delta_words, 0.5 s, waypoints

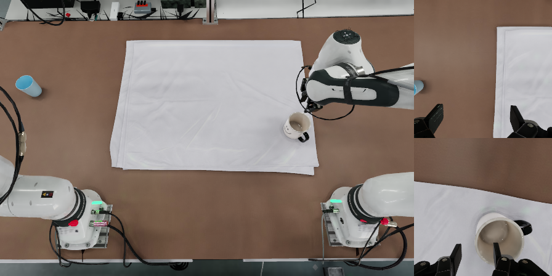R 384 883 479, 3 100 -6, 17 -7 -98, 47. L -502 589 716, 0 100 6, 100 0 -1, 89. Camera 1035, -1 93 36, 100 1 0

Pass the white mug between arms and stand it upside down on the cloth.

R left 8 down 6 near 4 cw 3 tipleft 1 close 1
